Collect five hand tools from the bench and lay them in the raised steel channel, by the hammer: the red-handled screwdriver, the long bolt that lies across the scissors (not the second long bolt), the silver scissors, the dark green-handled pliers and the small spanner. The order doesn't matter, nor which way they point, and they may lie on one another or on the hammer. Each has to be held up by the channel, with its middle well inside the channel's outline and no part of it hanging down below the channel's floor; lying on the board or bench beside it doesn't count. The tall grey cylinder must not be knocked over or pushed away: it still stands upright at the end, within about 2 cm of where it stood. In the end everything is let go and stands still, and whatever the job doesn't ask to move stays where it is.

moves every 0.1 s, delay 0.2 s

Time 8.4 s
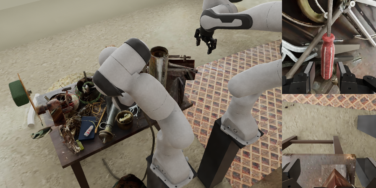C547 R585713532502600502552501415085e645628430 L497775500532590531527460587030e482635407

L505508507
L505507508
L504506508
L504504509
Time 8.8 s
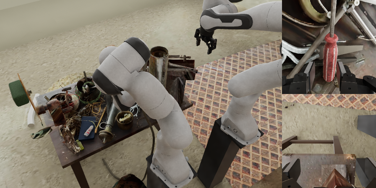C547 R585713532502600502552501415085e645628430 L497777499531590530528461588030e481636409

L504504510
L504504510
L504505510
L504505510
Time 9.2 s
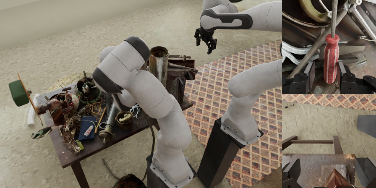C547 R585713532502600502552501415085e645628430 L498778500530590530528461588030e481636411

L504505510
L504503511
L503502511
L503500511
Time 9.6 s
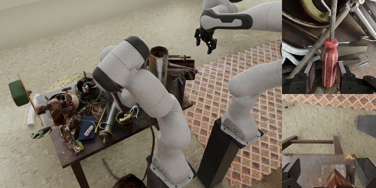C547 R585713532502600502552501415085e645628430 L498780499530591530529462588030e481637412

L503500511
L503500511
L503500510
L503500507
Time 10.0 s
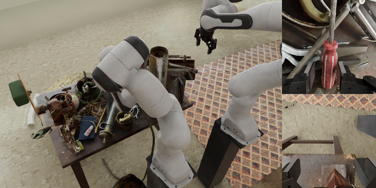C547 R585713532502600502552501415085e645628430 L498780500530590530528461588030e480637413

L502500504
hold
hold
hold
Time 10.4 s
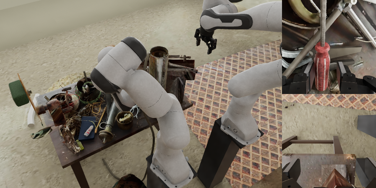C547 R585713532502600502552501415085e645628430 L499780502532589531528459587030e478639414

hold
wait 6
L499500499500500501470
L499500499500500501470
L499500499500500501471
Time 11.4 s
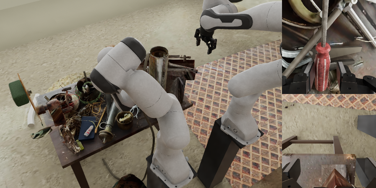C547 R585713532502600502552501415085e645628430 L499780502532589531527459587030e478639414

L499500499500500501482
L499500499500500501482
L499500499500500501482
hold
